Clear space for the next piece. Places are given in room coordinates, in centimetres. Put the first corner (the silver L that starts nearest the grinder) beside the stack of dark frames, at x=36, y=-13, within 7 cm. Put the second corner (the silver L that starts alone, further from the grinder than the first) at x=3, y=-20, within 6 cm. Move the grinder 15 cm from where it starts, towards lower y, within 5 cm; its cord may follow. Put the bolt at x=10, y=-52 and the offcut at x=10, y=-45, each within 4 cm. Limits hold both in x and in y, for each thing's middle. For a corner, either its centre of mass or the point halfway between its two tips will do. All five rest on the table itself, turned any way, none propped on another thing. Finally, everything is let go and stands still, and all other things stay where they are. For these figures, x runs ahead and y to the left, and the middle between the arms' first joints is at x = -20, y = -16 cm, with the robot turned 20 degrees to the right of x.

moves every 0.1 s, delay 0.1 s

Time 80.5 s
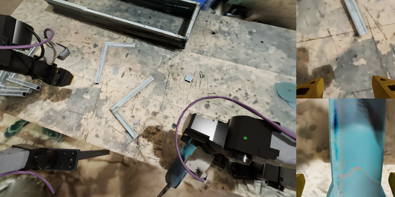C571 R541631245493599486420503561092 L418611312515594530588500453051

R489517501500503502500
R490517501500503501500
R491517500500503501500
R491514501500503501500
R492512501500503501500
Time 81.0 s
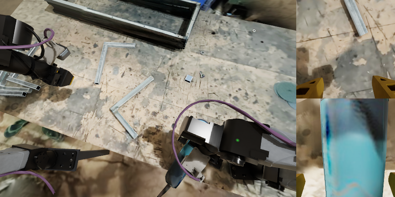C571 R539635244492599486421502561092 L418611312515594530588500453051

R492510502500503501500
R493509502
R494509502
R494509502
R494509501
R494509501
R494508501
R495508502
R495508502
R495508502
R495508502
R495508502
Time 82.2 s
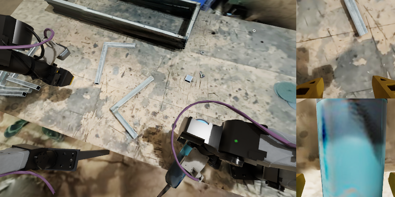C571 R539635244491599487421501561092 L418611312515594530588500453051

R495507501
R496505501
R497502501
R498501500
hold
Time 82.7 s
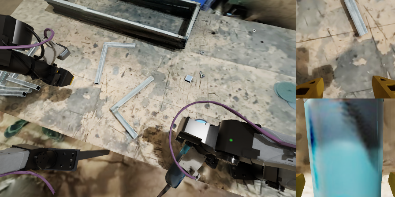C571 R538637245491599487422501563092 L418611312515594530588500453051

R499501500500500500460
R499501500500500500460
R500501500500500500460
R500501499500500500460
R500501499500500500460
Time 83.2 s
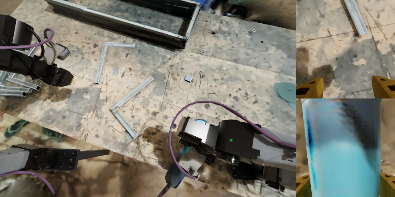C571 R537637245491599487422501563063 L418611312515594530588500453051

R500501499500500500460
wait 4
R500492499
R500482499
R501465500
R501447500
R512435506500505500490
R520429512500510503490
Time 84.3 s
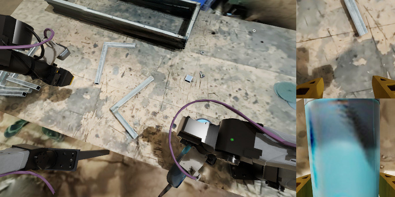C571 R539632245496599486423506563063 L418611312515594530588500453051

R530439516501513506490
R538448519501514506490
R533459516502512506460
R533468512500509507460
R534473510500507507460
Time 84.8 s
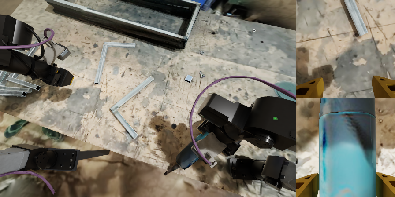C571 R553623254495599490438505579058 L418611312515594530588500453051

R531475507500505508490
R532478509501506508490
R531483511502506508490
R526485510502505508490
R517498506502503508490
